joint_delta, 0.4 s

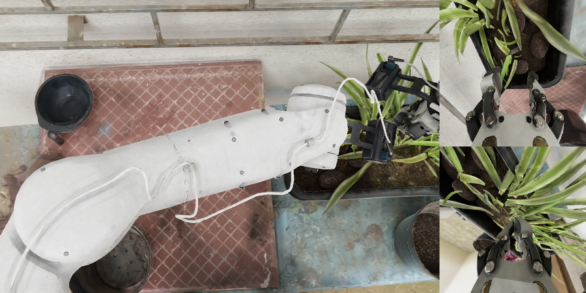R joints 32 -44 -56 -76 13 -35 51, 455 -354 170, -3 17 -99, 79 -61 -12, 0. L joints -2 -105 13 -56 21 -27 -54, 426 -188 172, 15 -26 -95, -96 20 -21, 51. Camera 222 1 935, 26 -1 -97, -2 -100 0

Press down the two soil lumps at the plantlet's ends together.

R501501500490498509498500 L482512520467622397574477
